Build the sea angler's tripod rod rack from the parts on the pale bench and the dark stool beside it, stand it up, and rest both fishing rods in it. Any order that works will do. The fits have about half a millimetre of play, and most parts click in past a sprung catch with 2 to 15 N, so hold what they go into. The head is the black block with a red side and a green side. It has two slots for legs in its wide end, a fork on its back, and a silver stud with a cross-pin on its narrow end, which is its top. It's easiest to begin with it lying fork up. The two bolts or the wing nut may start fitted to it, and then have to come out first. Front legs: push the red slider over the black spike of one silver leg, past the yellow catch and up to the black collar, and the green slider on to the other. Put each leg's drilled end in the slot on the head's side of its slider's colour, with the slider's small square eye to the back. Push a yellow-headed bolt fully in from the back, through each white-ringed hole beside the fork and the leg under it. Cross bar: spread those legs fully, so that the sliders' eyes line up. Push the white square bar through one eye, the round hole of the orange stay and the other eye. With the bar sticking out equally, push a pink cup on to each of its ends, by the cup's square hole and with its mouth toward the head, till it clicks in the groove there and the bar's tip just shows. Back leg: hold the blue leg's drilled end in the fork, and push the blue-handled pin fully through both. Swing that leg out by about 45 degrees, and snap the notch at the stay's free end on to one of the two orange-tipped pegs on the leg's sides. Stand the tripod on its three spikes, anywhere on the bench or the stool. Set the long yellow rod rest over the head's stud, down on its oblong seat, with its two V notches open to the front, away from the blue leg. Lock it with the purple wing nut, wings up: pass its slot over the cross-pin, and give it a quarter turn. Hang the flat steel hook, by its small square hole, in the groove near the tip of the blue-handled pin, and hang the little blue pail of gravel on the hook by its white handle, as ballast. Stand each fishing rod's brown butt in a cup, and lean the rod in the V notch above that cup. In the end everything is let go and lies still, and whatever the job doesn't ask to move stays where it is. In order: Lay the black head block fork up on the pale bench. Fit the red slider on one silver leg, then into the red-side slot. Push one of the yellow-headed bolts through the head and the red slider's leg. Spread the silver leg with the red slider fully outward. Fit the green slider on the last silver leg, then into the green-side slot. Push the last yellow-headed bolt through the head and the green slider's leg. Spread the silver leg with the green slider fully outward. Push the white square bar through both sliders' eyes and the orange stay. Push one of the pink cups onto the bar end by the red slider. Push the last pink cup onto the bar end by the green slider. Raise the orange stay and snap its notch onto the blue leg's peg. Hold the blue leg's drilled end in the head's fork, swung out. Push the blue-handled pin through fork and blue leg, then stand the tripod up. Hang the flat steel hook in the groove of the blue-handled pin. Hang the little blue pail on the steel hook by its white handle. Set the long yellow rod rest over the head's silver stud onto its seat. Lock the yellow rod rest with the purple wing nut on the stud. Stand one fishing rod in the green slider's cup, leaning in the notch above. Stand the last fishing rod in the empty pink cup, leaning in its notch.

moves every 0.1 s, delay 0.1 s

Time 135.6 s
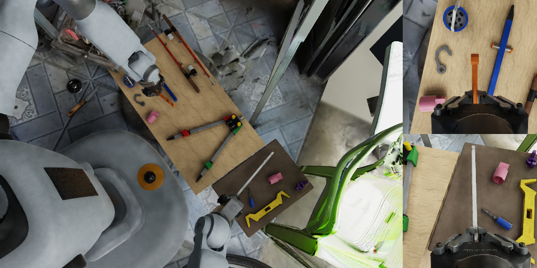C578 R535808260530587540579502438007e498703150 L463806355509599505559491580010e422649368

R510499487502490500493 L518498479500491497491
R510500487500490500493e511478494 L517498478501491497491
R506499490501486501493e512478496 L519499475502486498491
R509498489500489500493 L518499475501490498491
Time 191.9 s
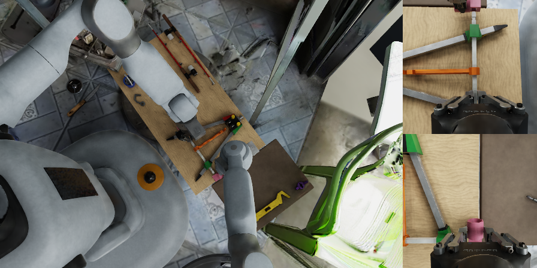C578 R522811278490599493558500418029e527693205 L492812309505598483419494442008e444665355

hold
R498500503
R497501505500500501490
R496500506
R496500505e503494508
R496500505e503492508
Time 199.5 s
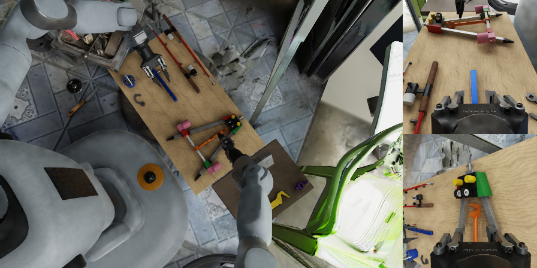C578 R520809313465572560534570437034e529690206 L468811366544568441420500440036e395691368

R495512507500500500486 L504510490499500501492
R497508505 L502508493
R498506504 L502506496e497509496
R498506505e500498511 L502507495e496511495
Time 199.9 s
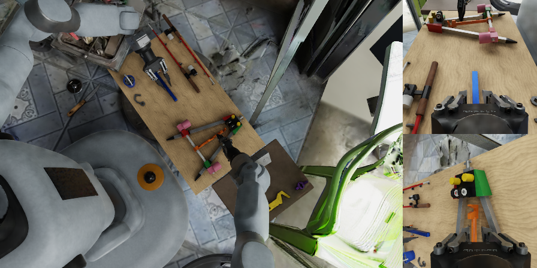C578 R519812315465572560534569436021e528692209 L469814363543568440419499441029e396693367

R497506505e500498513 L504505494
R498506503 L503506495
R500505505 L503506494
R499503505 L502505496
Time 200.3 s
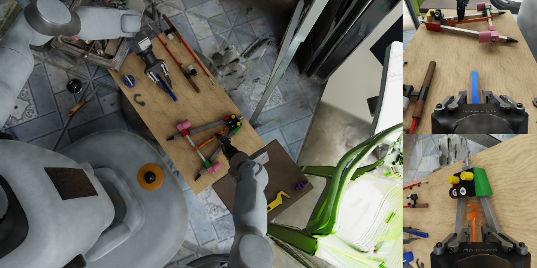C578 R518814317465572560534569437021e527692212 L471815361544567440420499440029e395695366

R499502502 L500503498
L499502499
L499502499e497505498
L499502499e497505498
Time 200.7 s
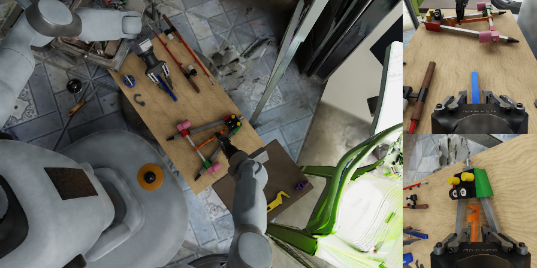C578 R518814317465572560534569437021e527693213 L471816361543568440419499441029e396696366

R499501501500500500479 L500501499499500499471
R499501501500500500479 L499502500500500500471
R499501500500500500488e501496505 L499503499500500500482
R500501499500500500491e502496504 L499502499500500500489
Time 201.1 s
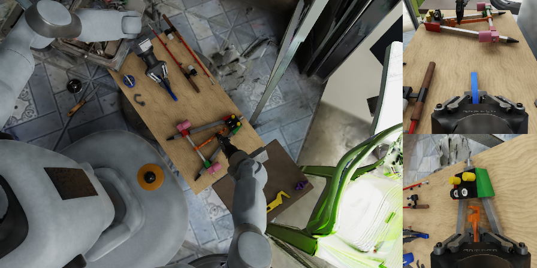C578 R517814318465571561533570437009e527693214 L471816361544567440420499441012e395697365

R500501498499499499491 L499502499500500500489
R501501499499500499491 L499502499500500501489
L499502499
L499502499
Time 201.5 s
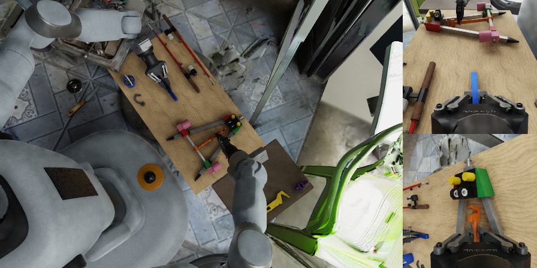C578 R517814318466572561534570437009e528691213 L471816361544567440420499440012e394696366

L499502499
L499502499
L499502499
L499502499
L499502499
R502493498505500494491 L500489498
R504486497510500488491 L501476497500499501490
R502482494511500486491 L511475493500494503490
R501482494511500485491 L517482485500490507490
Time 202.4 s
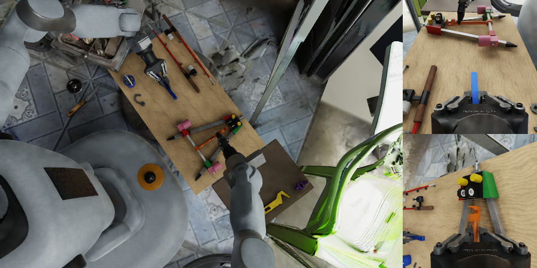C578 R519810318477569569544570444009e529689208 L472809362545569443423497436012e390691368

R498482494511500486491 L521487476499489508490
R497482493511500486491 L523488476499488509490e488491503
R495483493510500486491e497503474 L523489477500487509490e491494502
R492484493510500486491e496506476 L526487477500486508490
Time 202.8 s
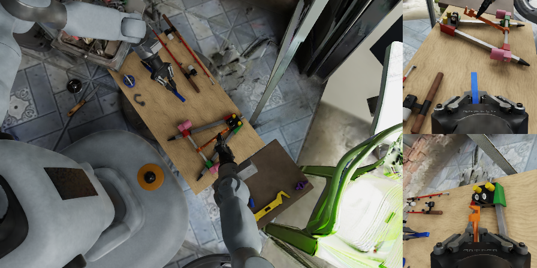C578 R520803315492561579561565455009e530688198 L481806355545576452439487422012e386685370

R490483495511500487491 L524488476499487509490
R488485494511499487491 L525488478499487509490
R488486494511499486491 L526489478500487509490
R488487493511500486491 L526488477500487509490
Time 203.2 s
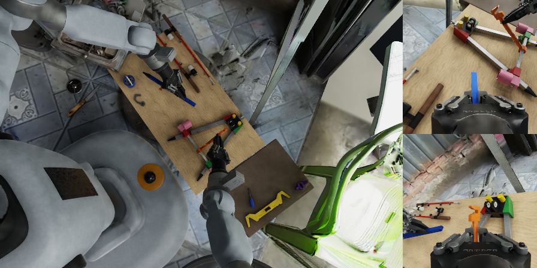C578 R518796314504547588575557466009e528691191 L490802348542582462460479411012e387684371

R486488492510500487491e489517485 L526488477500487509490
R486490492510499487491e486521482 L526488479500487509490
R492494495506501493491 L526489479500487509490
R497500498 L526489479501487509490
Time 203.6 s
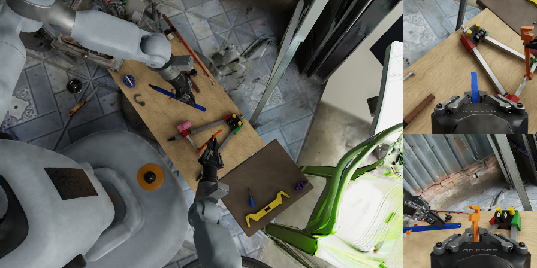C578 R514792311512534593584546473009e524696187 L499798340536588471484475405012e395685370

R499499501e493507488 L525490479500486509490
Re491509485 L524490478499486509490e542483499
L522491484501487510490
L522492488502488510490
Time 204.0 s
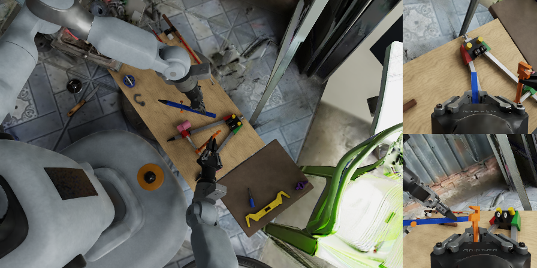C578 R513792311512534593584546472009e522698184 L509794331529593477509473404012e408684368

L521493487501487510490
Re493507489 L520493489502488509490
Re491508487 L514495493501493505490e529486492
L513498494500494504490e528482492
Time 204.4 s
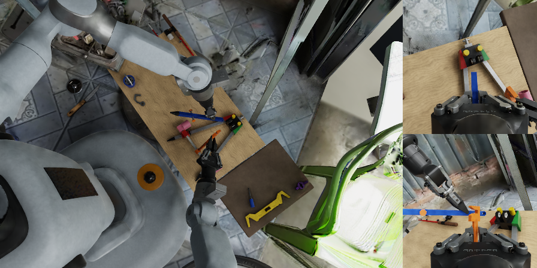C578 R513792311512534593584546472009e521700182 L516791325521596480527474407012e423680365

L510501499502493506490
L511501496502494505490
Re494505493 L507500498501497502490
Re493506491 L505503500e513487496
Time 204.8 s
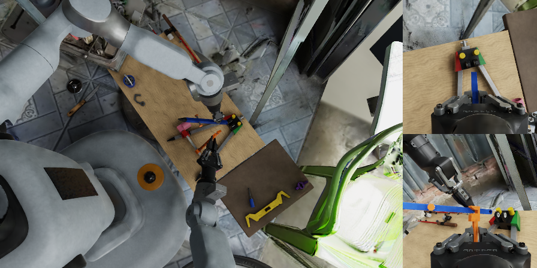C578 R513792311511534593585546473009e519701180 L519791323516597482536478409012e431676362

L504506499e515485495
L502507501501500501490
L501507500
L502507499
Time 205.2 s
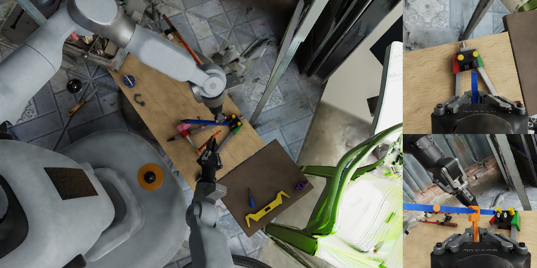C578 R513791311512534593584546472009e518703178 L521793323516597482537478410012e435673360

Re494505494 L501508496e511494494
Re494505494 L500506498e509492495
L500502503
L501501503
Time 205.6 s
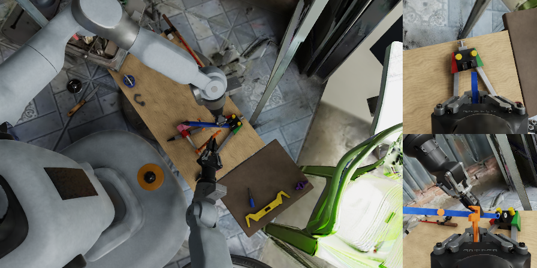C578 R513791311512534593584546472009e517703177 L521795322515597482537478410012e437672359

hold
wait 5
L501501501501499500490
L502501501
L502502501
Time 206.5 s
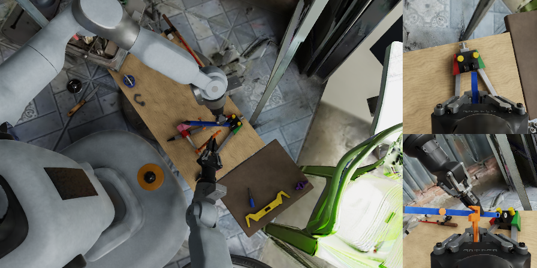C578 R513791311512534593584546472009e516703177 L522795322516597483537478410012e438672359

L502503502500499500490
L501503501e504495498
Re496503496 Le504494498
Re495504495 L501501502
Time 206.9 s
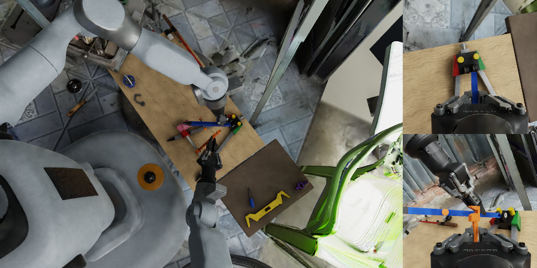C578 R513791311511534593584546473009e516704177 L522796322516597483538478410012e439672358

L502502503
L501502502
L498501502
L498501501501498502490
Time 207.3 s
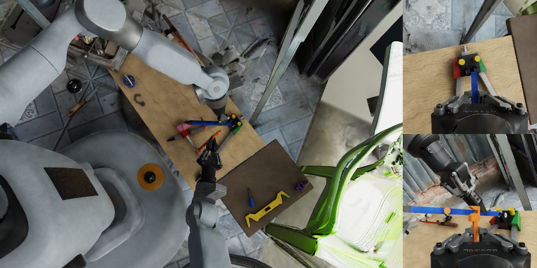C578 R513791311512534593584546472009e515704176 L523797323516597484538478410012e440671357

L499501500503496503490e507497495
L502501498506494503490
Re496503496 L502500497507492504490
Re495504495 L503500497507492505490
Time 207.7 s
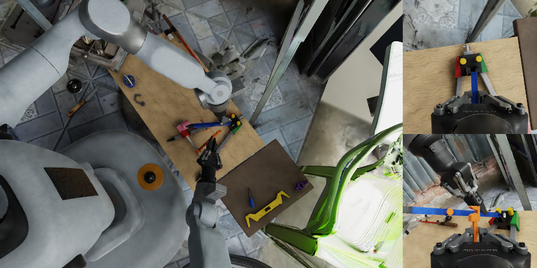C578 R513791311512534593584546473009e515705175 L523797323512599492547487413012e443672354

L504500497507492505490e508518489
L505501498507492504490e505525489
L505504494505491504490
L506504495502495503490
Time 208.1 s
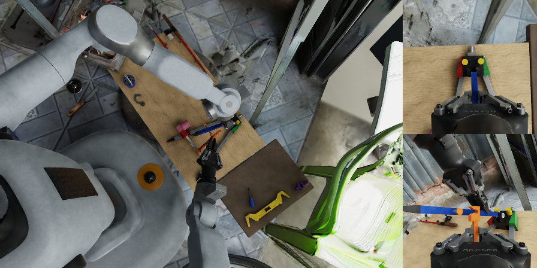C578 R513791311512534593584546472009e514706174 L524798322506600503558499419012e446678350

L506505498e499520494
L504505503e493523498
L500505499
hold
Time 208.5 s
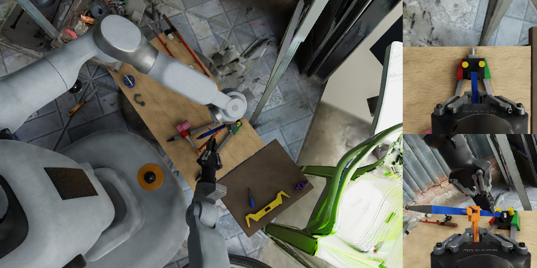C578 R513791311512534593584546472009e514706174 L526799322505600503559500419012e447683347

hold
hold
R499498499502500497491
R497496498504500495491
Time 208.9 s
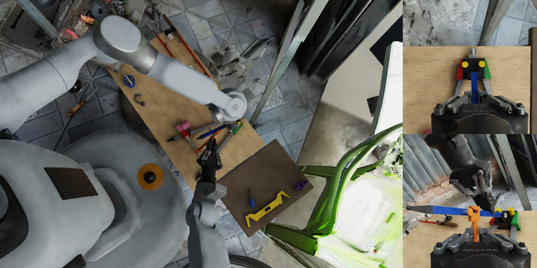C578 R513790311512532594585545473009e514706174 L526799322505600503559500419012e447683347

R496498496504500495491
R496498497503500495491
R497498498503500495491e489509494
R496498499503500495491e487511493
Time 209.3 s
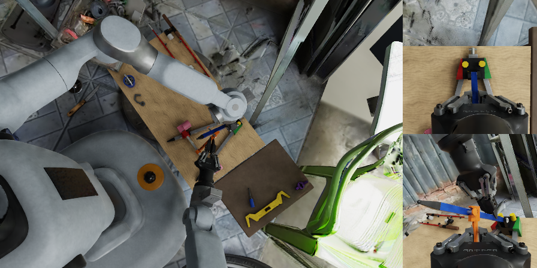C578 R512789310514526595589539476009e512707173 L526799322505600503559500419012e447683347

R498498498503501496491
R497497499504501496491
R498498500502500498491
R500500501e494504497
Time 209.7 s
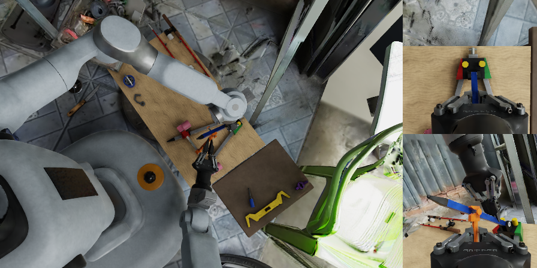C578 R510788309516522596591536477009e509710171 L526799322505600503559500419012e447683347

Re495504497
hold
hold
hold
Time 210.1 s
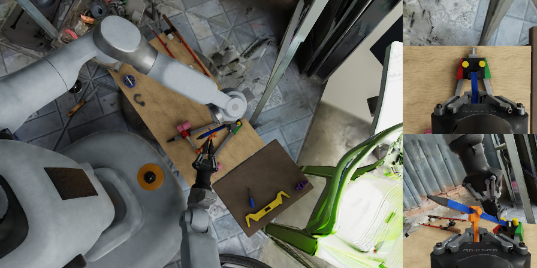C578 R510788309515522596591536477009e508711171 L526799322505600503559500419012e447684347

hold
R501500500501501500514
R501500500501501500512
R500500500500500500509
Re492505494
R498499491e490502487
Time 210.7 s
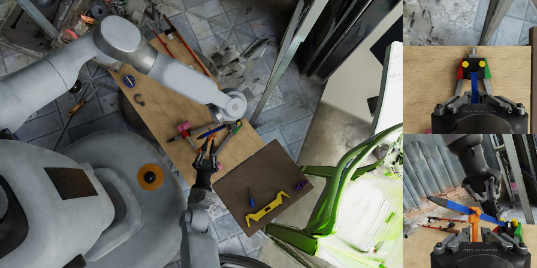C578 R510788309515522596591535478019e507710169 L526799322505600503559500419012e447684347

R499498482
R506504473494497498520
R513507471489494496520
R516504478492495497514e503483483
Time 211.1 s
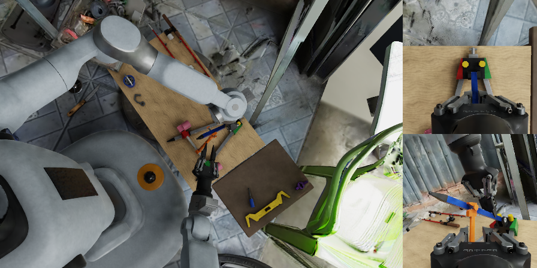C578 R513790300512529595592532478035e506707163 L526799322505600503559500419012e447684347

R515504481492494497500e502485485
R518509475488494496500
R520507476490495496500
R519504479491494496500
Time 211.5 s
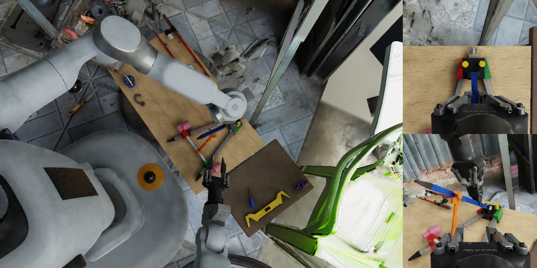C578 R519792291506541591595525483039e508699157 L526799322505600503559500419012e447684347

R518509475488493496500
R520506477490495496500
R519505479490494496500
R519509475488492496500
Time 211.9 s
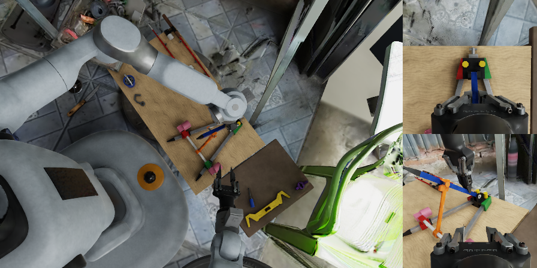C578 R525796282499555584598518489039e511692155 L526799322505600503559500419012e447684347

R522507477490495496500
R523508477490495496500e501492496
R520510473488493496500e501493497
R523507477490495496500
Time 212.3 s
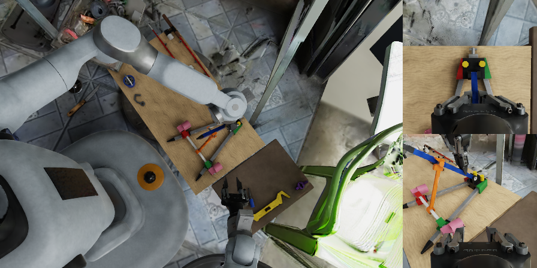C578 R532800271494568573599511497039e512688154 L526799322505600503559500419012e447684347

R522507477490495496500
R522508475488493495500
R521507477490495496500
R522507478490495496500
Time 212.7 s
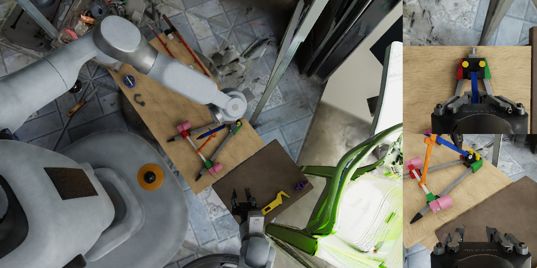C578 R540803262493578562600506504039e514685154 L526799322505600503559500419012e447684347

R520509475489494496500
R520507478490495496500
R511504489495497498500
R508503492496498499500
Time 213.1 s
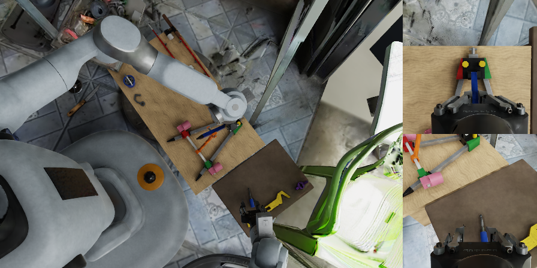C578 R546805254492586551599502511039e516683155 L526799322505600503559500419012e447683347

R508505489495497499500
R510504490495497498500
R508504492496498498500
R505503494497498499500e499504501
